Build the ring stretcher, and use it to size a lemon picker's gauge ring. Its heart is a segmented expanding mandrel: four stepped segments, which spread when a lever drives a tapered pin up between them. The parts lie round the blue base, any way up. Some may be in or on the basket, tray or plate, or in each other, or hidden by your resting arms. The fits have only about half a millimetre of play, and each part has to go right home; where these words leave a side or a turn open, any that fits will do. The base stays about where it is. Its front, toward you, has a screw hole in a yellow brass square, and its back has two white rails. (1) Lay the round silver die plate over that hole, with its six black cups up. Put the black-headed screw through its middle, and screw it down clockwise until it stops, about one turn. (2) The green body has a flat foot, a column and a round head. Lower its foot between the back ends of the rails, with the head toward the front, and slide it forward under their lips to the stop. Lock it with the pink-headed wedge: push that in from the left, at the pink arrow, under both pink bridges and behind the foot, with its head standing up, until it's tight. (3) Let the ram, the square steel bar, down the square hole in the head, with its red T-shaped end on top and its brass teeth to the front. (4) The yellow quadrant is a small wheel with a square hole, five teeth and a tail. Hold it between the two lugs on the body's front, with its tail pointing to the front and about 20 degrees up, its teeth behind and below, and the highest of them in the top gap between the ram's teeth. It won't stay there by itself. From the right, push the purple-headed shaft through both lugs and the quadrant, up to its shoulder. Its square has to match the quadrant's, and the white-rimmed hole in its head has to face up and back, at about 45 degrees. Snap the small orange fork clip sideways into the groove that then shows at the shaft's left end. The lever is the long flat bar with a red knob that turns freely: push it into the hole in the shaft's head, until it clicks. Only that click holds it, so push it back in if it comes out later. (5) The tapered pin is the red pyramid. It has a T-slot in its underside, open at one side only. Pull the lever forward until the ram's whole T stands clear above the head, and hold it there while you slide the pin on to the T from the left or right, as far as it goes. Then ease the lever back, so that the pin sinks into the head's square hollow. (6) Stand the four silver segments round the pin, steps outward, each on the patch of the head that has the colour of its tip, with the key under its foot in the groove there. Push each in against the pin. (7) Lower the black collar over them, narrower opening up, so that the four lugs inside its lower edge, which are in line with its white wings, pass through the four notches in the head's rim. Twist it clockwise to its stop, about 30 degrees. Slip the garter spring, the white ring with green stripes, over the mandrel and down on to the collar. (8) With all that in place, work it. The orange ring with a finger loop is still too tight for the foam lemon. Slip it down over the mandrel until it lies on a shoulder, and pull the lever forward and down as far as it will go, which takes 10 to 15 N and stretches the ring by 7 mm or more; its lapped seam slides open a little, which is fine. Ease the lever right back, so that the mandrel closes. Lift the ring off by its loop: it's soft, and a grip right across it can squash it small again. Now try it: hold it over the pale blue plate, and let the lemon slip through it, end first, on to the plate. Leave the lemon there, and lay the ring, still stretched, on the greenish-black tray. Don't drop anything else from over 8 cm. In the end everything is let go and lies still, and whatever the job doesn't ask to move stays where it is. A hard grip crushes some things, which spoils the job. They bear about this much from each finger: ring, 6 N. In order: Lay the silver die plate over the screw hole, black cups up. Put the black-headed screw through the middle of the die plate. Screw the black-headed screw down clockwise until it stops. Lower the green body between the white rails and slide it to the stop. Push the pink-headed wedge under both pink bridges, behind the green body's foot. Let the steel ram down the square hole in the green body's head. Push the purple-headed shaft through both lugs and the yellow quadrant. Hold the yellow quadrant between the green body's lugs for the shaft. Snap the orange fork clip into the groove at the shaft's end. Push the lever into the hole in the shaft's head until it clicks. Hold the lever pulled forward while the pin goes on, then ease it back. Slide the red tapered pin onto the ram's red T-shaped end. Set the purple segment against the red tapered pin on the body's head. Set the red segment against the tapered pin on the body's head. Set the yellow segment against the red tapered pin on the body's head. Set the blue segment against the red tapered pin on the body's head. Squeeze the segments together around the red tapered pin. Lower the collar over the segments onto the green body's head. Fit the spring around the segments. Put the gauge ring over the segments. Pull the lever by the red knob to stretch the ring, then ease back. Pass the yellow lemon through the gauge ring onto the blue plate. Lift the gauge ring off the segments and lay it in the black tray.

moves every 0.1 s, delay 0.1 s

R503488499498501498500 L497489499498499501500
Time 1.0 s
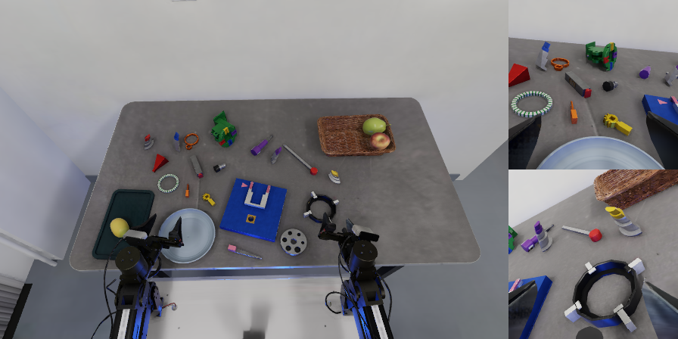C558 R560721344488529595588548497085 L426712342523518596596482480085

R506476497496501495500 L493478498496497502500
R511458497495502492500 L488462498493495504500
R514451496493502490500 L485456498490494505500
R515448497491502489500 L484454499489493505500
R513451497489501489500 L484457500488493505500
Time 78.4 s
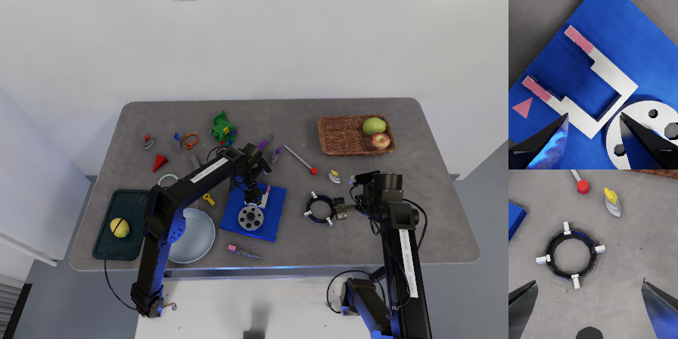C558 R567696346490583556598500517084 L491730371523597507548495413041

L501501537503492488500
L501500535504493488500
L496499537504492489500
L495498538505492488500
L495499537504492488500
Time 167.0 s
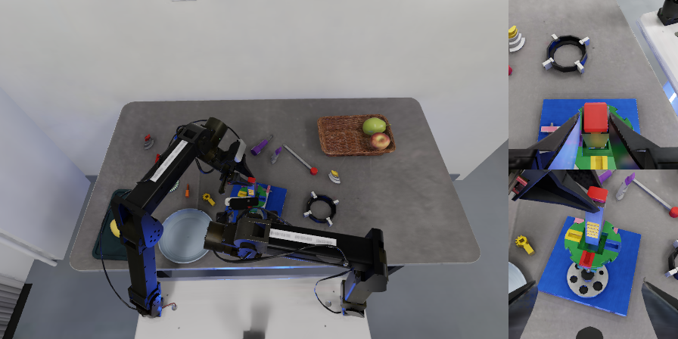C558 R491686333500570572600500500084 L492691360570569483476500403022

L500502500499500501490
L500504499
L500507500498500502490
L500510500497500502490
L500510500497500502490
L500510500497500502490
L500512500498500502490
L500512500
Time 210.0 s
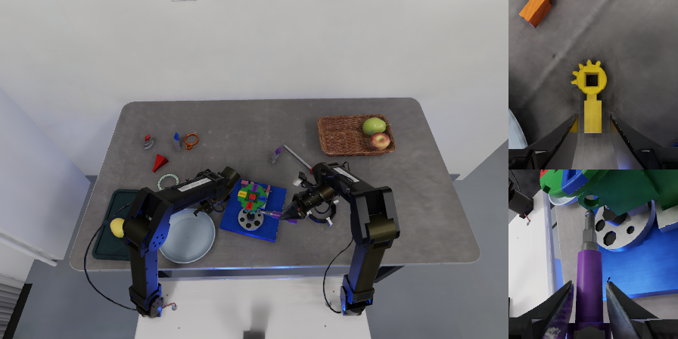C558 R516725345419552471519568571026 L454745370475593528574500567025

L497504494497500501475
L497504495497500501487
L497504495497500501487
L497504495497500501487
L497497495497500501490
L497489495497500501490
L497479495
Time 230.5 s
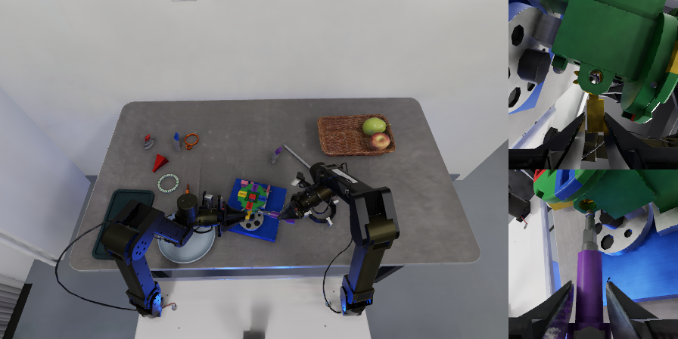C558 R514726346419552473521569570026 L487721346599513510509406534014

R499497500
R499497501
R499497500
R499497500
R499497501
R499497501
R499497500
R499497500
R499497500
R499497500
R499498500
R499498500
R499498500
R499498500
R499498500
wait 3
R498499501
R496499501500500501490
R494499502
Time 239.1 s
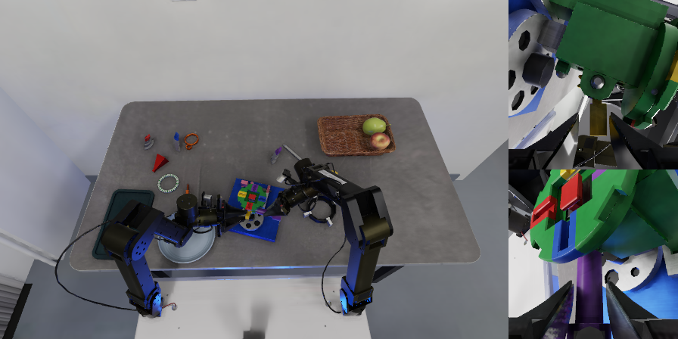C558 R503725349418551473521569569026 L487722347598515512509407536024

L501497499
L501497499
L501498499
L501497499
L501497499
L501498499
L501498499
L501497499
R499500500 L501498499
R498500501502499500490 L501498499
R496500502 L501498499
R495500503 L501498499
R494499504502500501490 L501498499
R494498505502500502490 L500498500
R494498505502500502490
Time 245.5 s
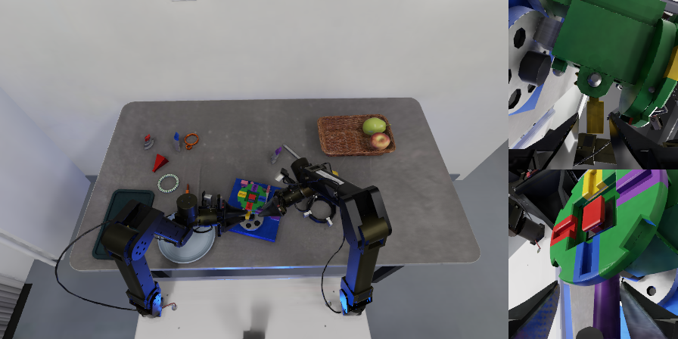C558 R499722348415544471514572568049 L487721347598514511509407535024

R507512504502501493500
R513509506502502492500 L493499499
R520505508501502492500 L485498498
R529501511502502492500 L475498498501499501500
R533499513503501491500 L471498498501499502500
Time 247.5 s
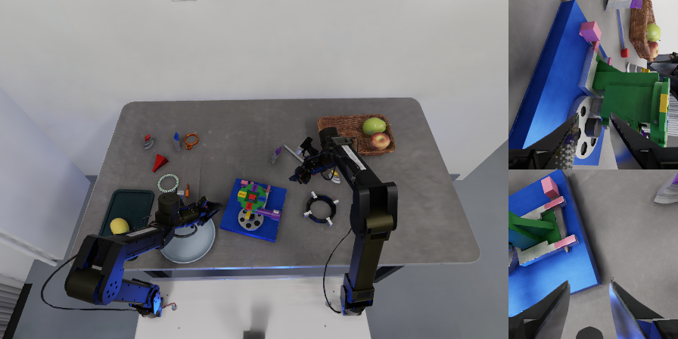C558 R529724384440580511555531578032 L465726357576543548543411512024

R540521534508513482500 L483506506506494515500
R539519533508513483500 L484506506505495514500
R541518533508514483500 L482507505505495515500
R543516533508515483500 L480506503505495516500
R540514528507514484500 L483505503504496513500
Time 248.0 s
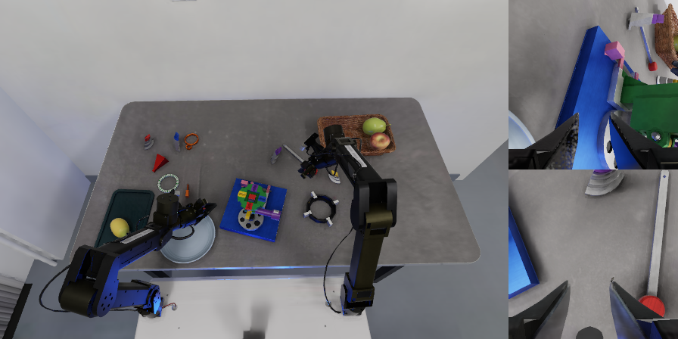C558 R539730396454585527567513573032 L458728358562554556561421509024

R534511522505512486500 L481506502504497515500
R529509517504511488500 L477506501505497519500
R524509512502509490500 L472505500505496522500
R521507508501508491500 L470506499504496523500
R519507506500507492500 L472506501503497523500
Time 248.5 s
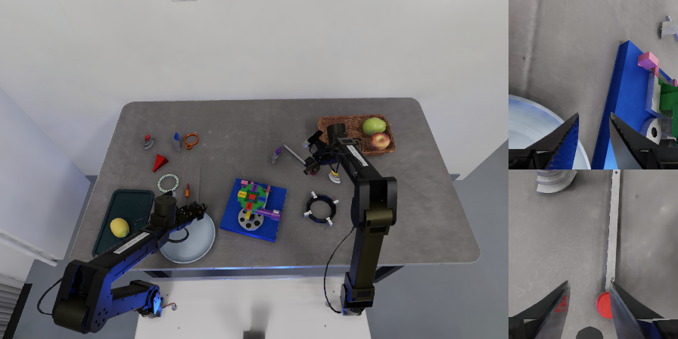C558 R545732403463586535574504568032 L448730358544565562579440507024

R518507506500506492500 L473505504502498523500
R518507505500506492500 L476505511502499523500
R518506505500506492500 L478505517502499523500
R518506505500506492500 L480506518501499521500
R518506504500506492500 L482504517501499519500
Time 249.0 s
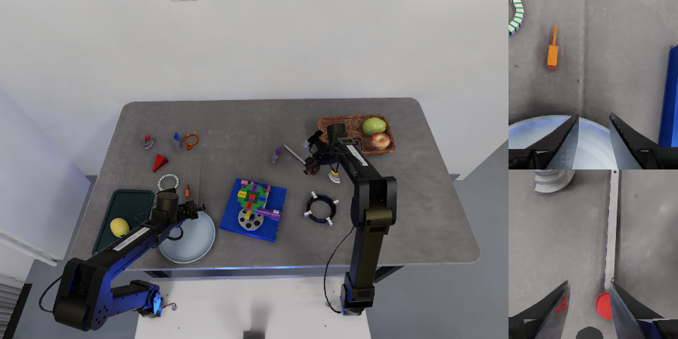C558 R545732403463586536574504567032 L438733362519574564595470507024

R518507504500506492500 L485503513500500515500
R518507504500506492500 L488502511500500513500
R518507504500506492500 L490502509500500511500
R518506504500506492500 L491502507500499509500
R518506505500506492500 L491501506500499508500
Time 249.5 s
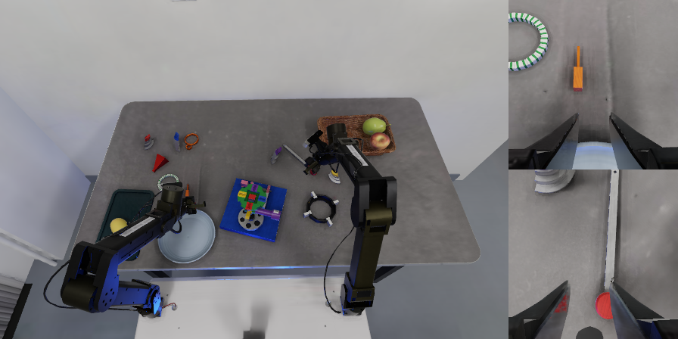C558 R546732403464586536574503567032 L433735367504577564599491505024

R515505504500505494500 L492501507500499508500
R514505504500505494500 L492501507500499508500
R514504504500505494500 L492501506500499507500
R513505504500505494500 L495500504500499505500
R513505504500505494500 L497500502
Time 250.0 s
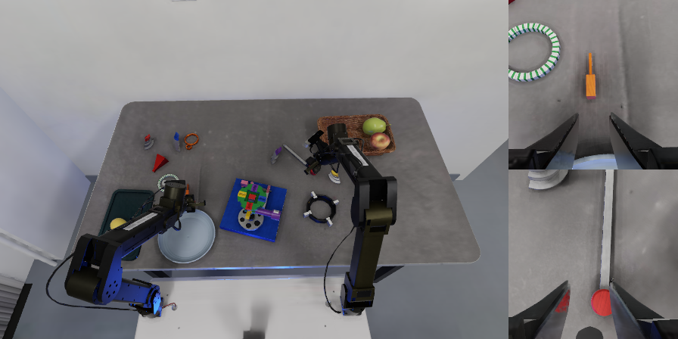C558 R547732403465587536575502566032 L430736369496577564600502505024

R513505504500504494500 L498499501
R513504504500504494500 L498500501
R513504503500504494500 L498500501
R513504503500504494500 L498499501
R513504503500504494500 L498499501
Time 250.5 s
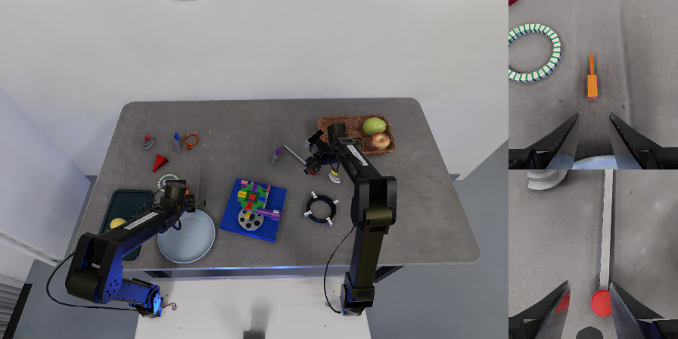C558 R547732403465587536575502566032 L430736369495577563600503504024

R513504503500504494500 L498499501
R513504503500504494500 L498499501
R513504503500504494500 L498499501
R510504502500504495500 L498499501
R506502501500503497500
R503501501
R502501501
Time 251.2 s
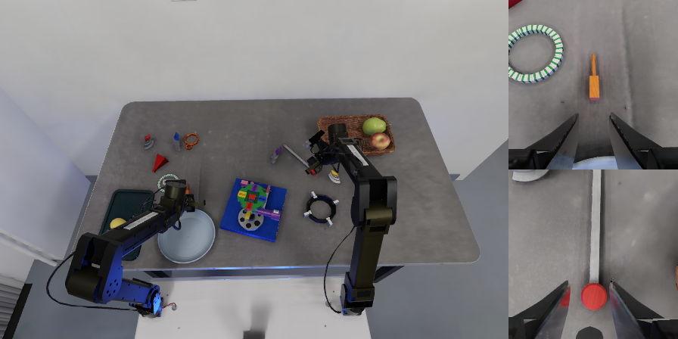C558 R549733404470588537577499564032 L429736369494577564600504505024

R502501501
R502501501
R502501501
hold
hold
hold
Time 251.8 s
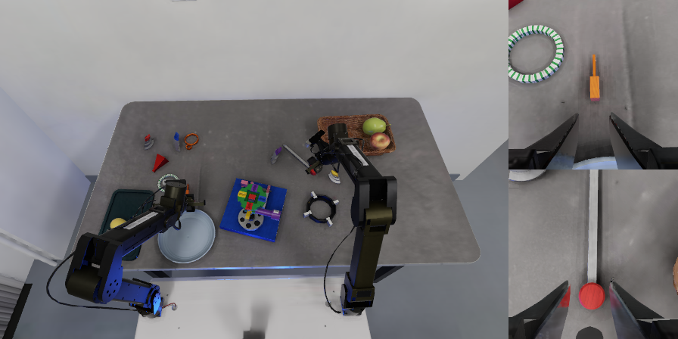C558 R550733404471588537577498563032 L429736370494577564600504505024

hold
L500505506
L499511511
L499514515500500499500
L500515517
L501514517
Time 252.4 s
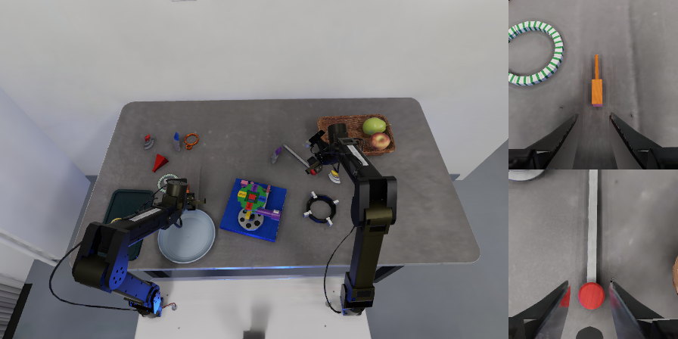C558 R550733404472588537577498563032 L429740373493578562600504507024

L501513515
L501509512
L501507510
L501503506
L501501503
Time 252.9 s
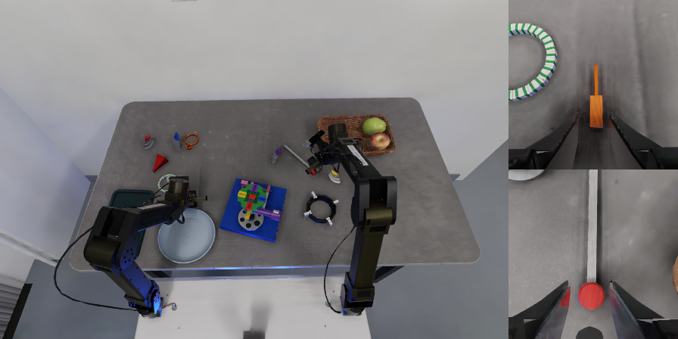C558 R550733404472588537577498563032 L428746378493578563600503507024

L501499501501501499476
L501500501501501499476
L501500501501501499488
L501500500500501500491
L501501499500501500491
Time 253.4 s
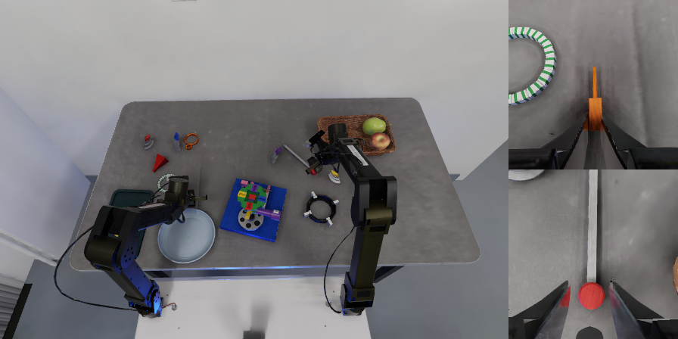C558 R550733404472588537577498563032 L428746379494577563600503507009

L501501499500501500491
L500494499
L501486499
L501477500
L500472499
L500479498
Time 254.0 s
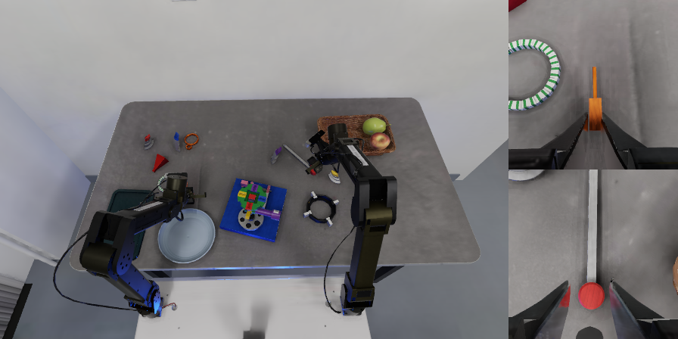C558 R550733404472588537577498563032 L428739379494577564600502506009

L500488497
L500497497
L501499499
L501499500
hold
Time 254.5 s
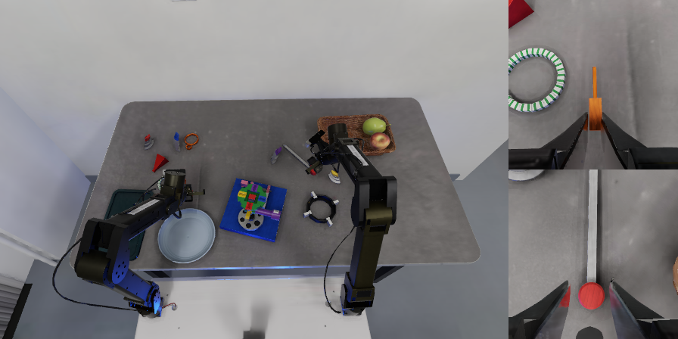C558 R550733404472588537577498563032 L428735379494577563600503506009

L512499493502503501491
L523498486504504502491
L530497480506505502491
L528496479507505502491
L527496478508504502491
L526496476509504501491
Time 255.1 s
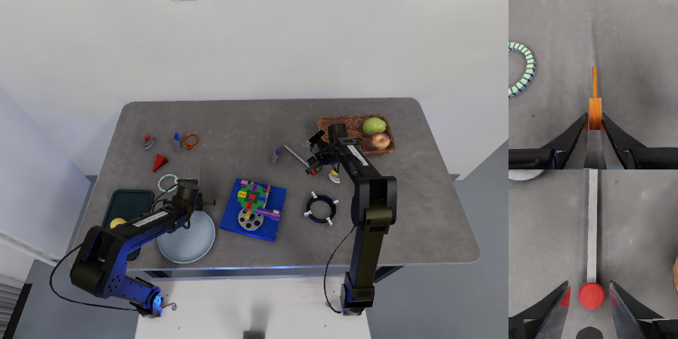C558 R550733404472588537577498563032 L440735371496573568600507498009

L525495474509504501491
L524494474509504500491
L525495475511505499491
L526496475511505498491
L524496479511504497491
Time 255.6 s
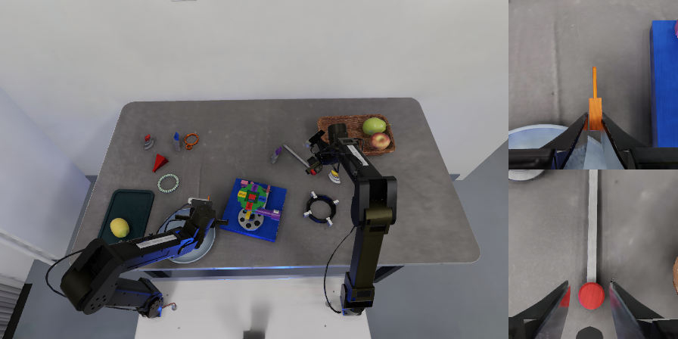C558 R550733404472588537577498563032 L453734358502563578599509490009

L528496484511504496491
L532498487511504495491
L534498488510505495491
L531498487510504494491
L527498486509504494491
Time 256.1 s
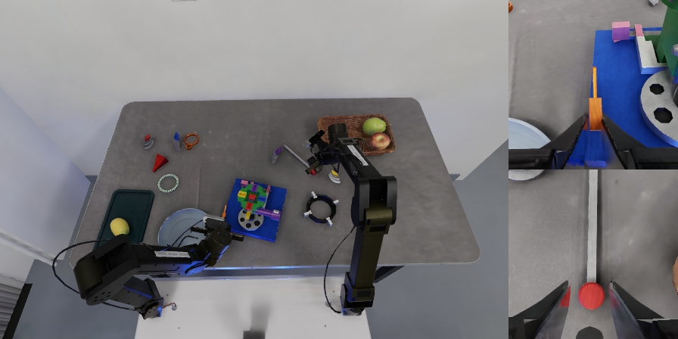C558 R550733404472588537577498563032 L468734349513550586598507481009

L521498487507503494491
L517498489506502495491
L512499492504501496491
L509498494503501497491
L509497496503501497491
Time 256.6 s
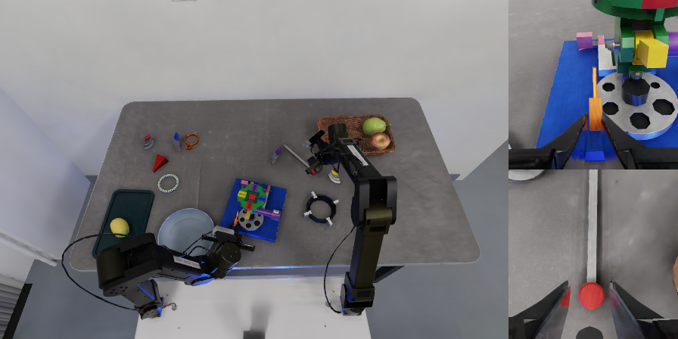C558 R550733404472588537577498563032 L477733344521541589597503476009

L508497497503501498491
L507497497503501498491
L506497497502501498491
L505498498
L503498502
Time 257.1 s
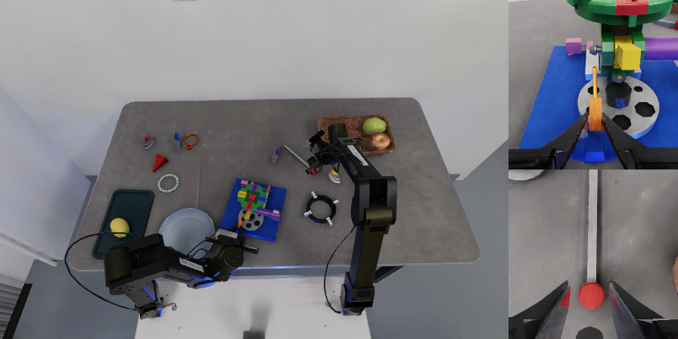C558 R550733404472588537577498563032 L481733343523537590597500475009

L501497504
L500498503
hold
hold
hold
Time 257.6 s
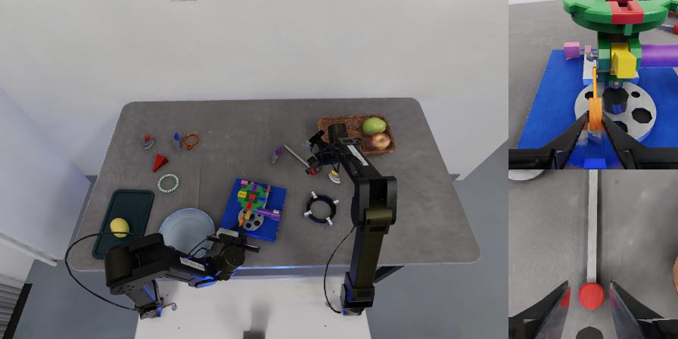C558 R550733404472588537577498563032 L482732344523537590597500475009

L501500500501501500491
L501499501
L501498502501500499491
L501497503
L502498502
L502498501500500499491
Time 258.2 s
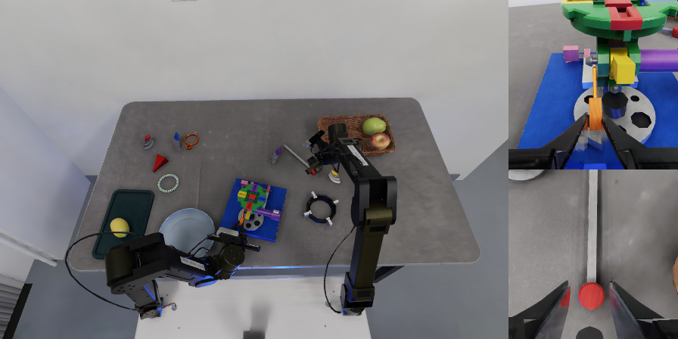C558 R550733404472588537577498563032 L482731344524535590597499475009

hold
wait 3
L501499502500499500491
L502498504
L502497506
L502497506501500499491
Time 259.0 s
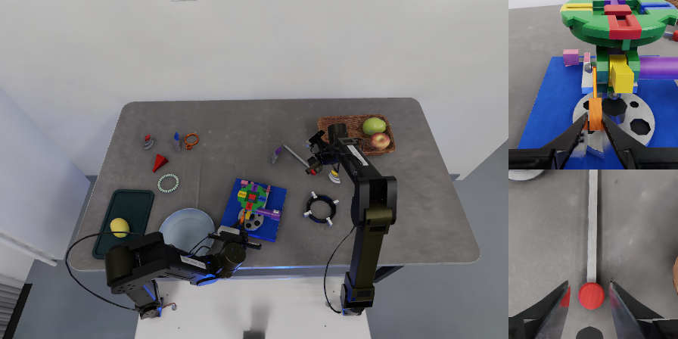C558 R550733404472588537577498563032 L483730346523535591597499476009

L501498505
L501497505
L501495506502500500491
L501495505
L501493505502499498491
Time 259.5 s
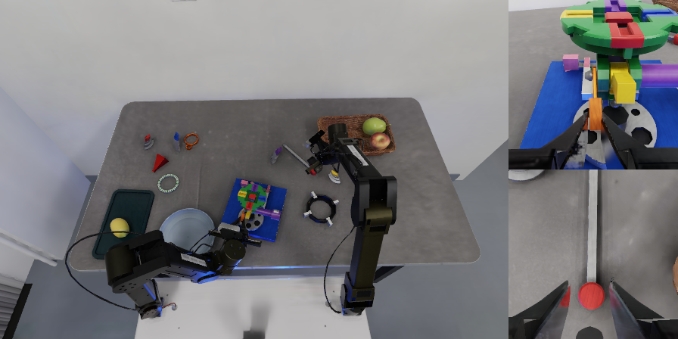C558 R550733404472588537577498563032 L483729348524534591597499475009

L501492504502499497491
L501492504502499497491
L501489505503498496491
L502487506504498494491
L502486507504498494491
L502485507504497493491
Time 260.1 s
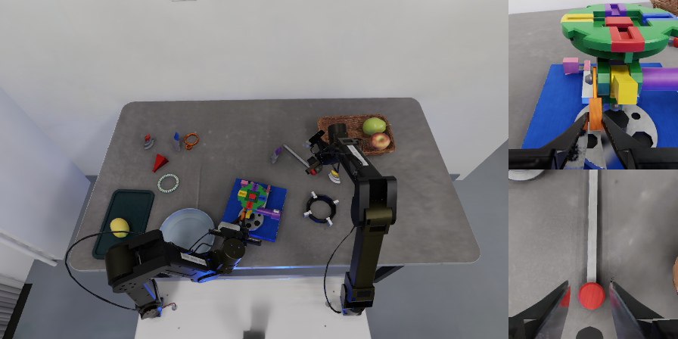C558 R550733404472588537578498563032 L483728348524534591597499475009

L502484507504497493491
L502484507504497493491
L502484507504497493491
L502484507504497493491
L502484507504497493491
L502484507504497493491
L502484507504497493491
L502484507504497493491
L502484507504497493491
L501488506503497494491
L501490505503498495491
L501493503502499497491
L501492503502499497491
L501495502501499498491
L500498501501500499491
L501499501500500499491
L501498501501500499525
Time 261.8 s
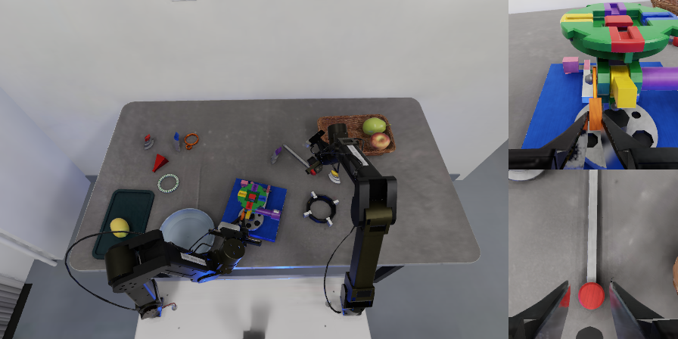C558 R550733404472588537578498563032 L483729348524534591597499475009

L501498501501500499525
L501498501501500499519
hold
hold
hold
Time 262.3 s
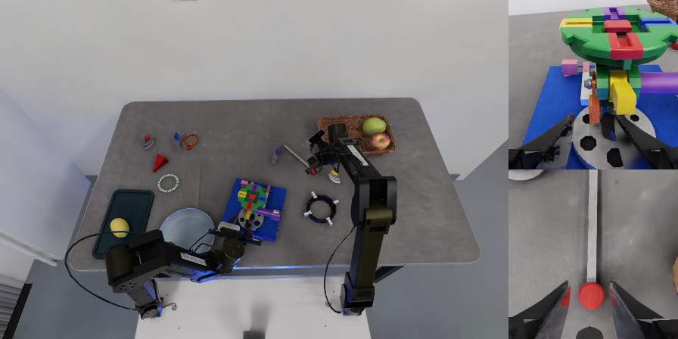C558 R550733404472588537578498563032 L484728348525533591597498475032

hold
hold
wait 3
R499505502
R499510504
R498516507499500501500
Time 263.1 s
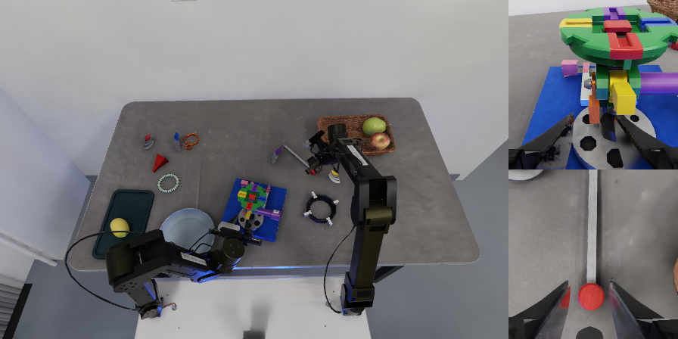C558 R550734404472588537577498563032 L484728348525533591597498475033

R497518508
R496516509
R495513509501501501500
R494512509
R495512508
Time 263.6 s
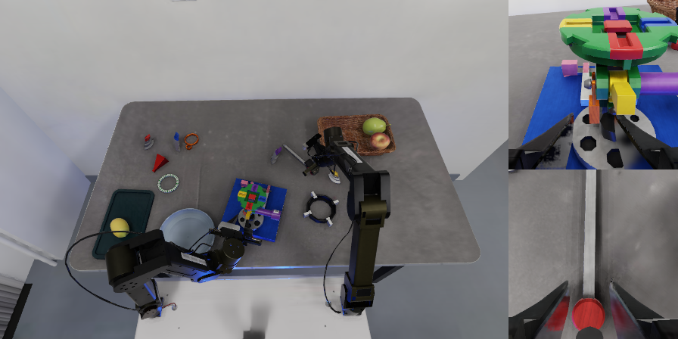C558 R548743407471589536578500563032 L484728348525533591597498475033

R496509506
R498505505
R499501504
R500500502
R500500501500500500468
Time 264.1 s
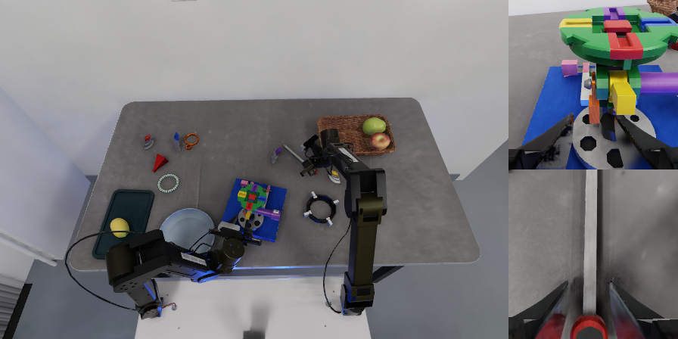C558 R547746409471589536578500563032 L484728348525533591597498475033

R500500501500500500468
R500500501500500500481
R500500501500500500491
R500500501500500500491
R500500500500500500491
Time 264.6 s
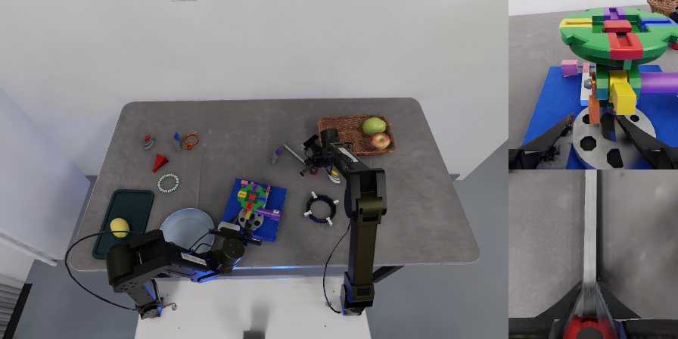C558 R547746409471588537578499563010 L484728348525533591597498475033

R500493500
R500485500
R500475500
R500467500
R500472500
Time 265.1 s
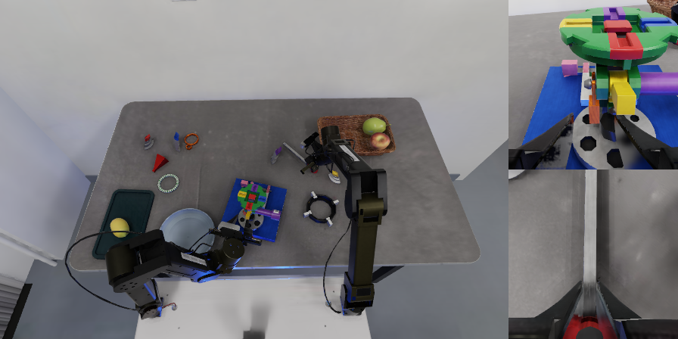C558 R547741409471589536578500563010 L484728348525533591597498475033

R500482498
R500492498
R500494499
R500494501
R500495501
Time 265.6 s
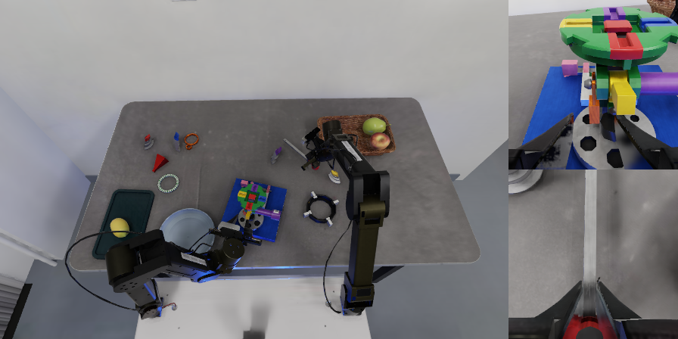C558 R547736409471589536578500563010 L484728348524533591597498475033

R500495501
R500495501
R500495501
R500495501
R500496501
R499497501
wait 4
R500488500 L498497493
R500476500499501500491 L496495485
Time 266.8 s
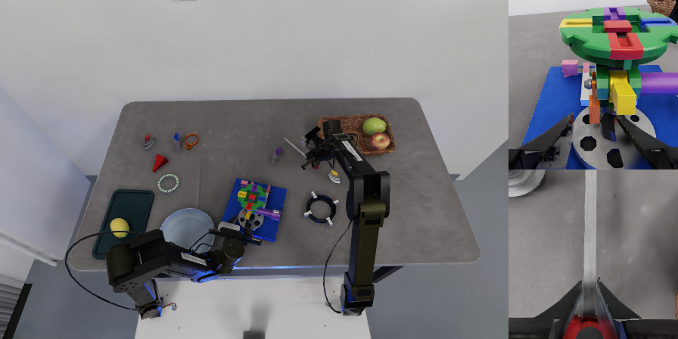C558 R547735409471589536578500563010 L483728348524533591597499475033

R498472497497504503491 L496492477499500500505
R496476493495507506491 L496491474498499500505
R493488489491511510491 L507489479496499501529
R490495489489513512491 L518487486495500502527
R490498489488514513491 L526483491494500502535
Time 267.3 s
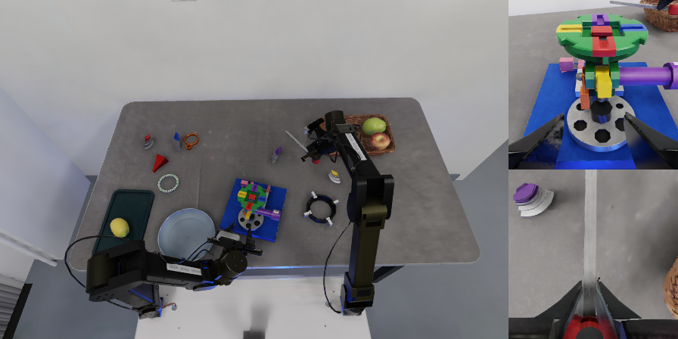C558 R546724408469589534583509555010 L485723339525535590597498474055

R490499490488515513491 L527481492493500502522
R493501493492510509491 L515489495495500502512
R493500494492510509491 L515492492494500503500
R492499492490512510491 L522489489493500504500
R491498490487514512491 L529485485492500503500
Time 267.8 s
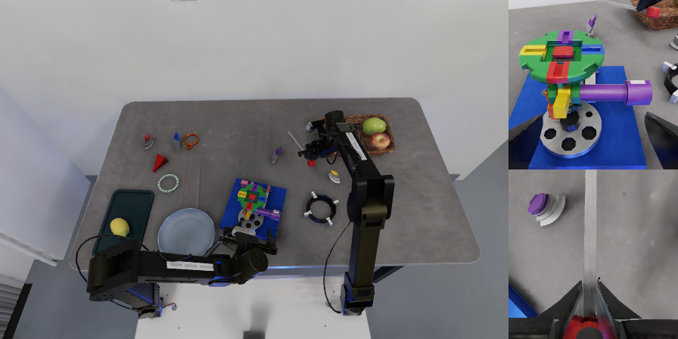C558 R542723404461588528589528536010 L496715336524542587597498475083

R491497490487515512491 L526490484491499504500
R491497491486515512491 L516497487493499504500
R492498490486515512491 L508499490495499503500
R492498490486515512491 L502501495497500502500
R493499490485515511491 L501500497
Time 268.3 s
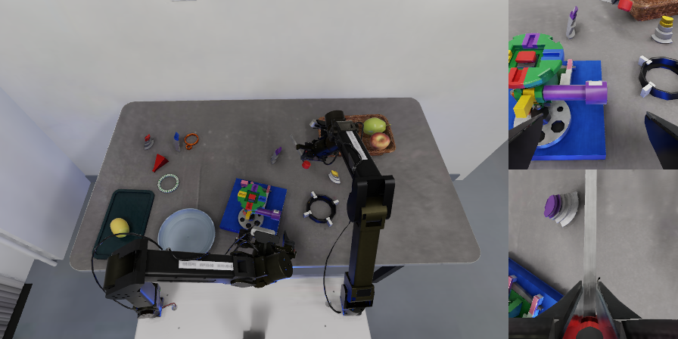C558 R538721400452585521588547509010 L506710331522551583597499475083

R493496490485515510491
R493495491485514510491
R493496491484514510491
R493496491484514510491
R493497490483515510491
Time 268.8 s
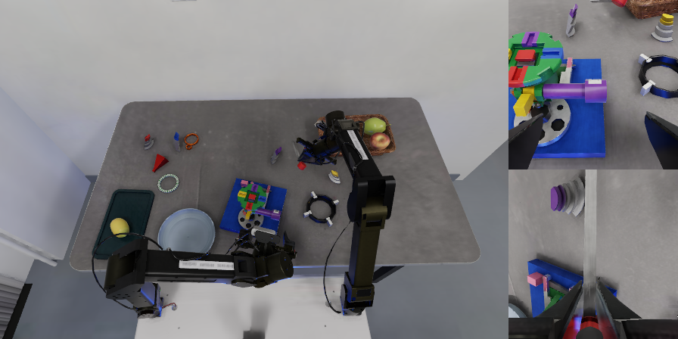C558 R534718396444582515579558479010 L506710331521551583597499475083

R493497490483515509491
R494496491483514509491
R494495491483514509491
R494494491482514509491
R494495491482514508491
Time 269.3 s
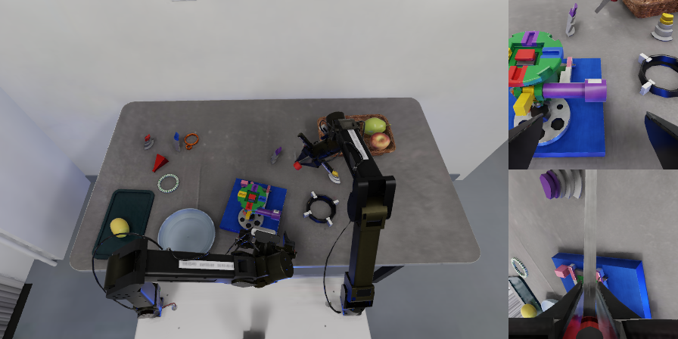C558 R531715392436577508563558449010 L506710331521552583597499475083

R494494491482513508491
R494495491482513508491
R494494492481513508491
R495494492481513507491
R495493492480513507491
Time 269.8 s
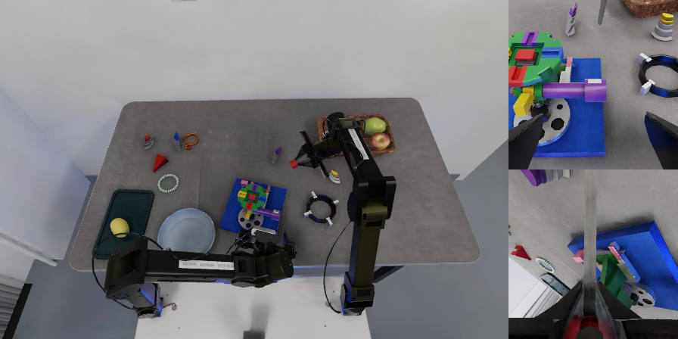C558 R528711389429571503545548424010 L506710331521552583597499475083

R495494491480513507491
R495494491480513507491
R495494491479512507491
R496491492479512507491
R496491492479512507491
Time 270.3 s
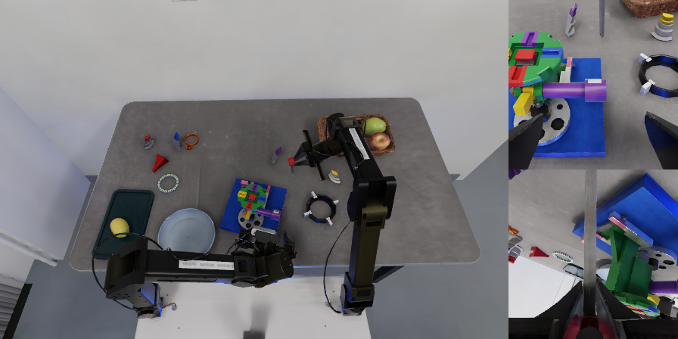C558 R525707386423564499525528407010 L506710331521552583597499475083

R496493492479512506491
R495493492478512506491
R495492492478511506491
R495491492478511506491
R496490492478511506491
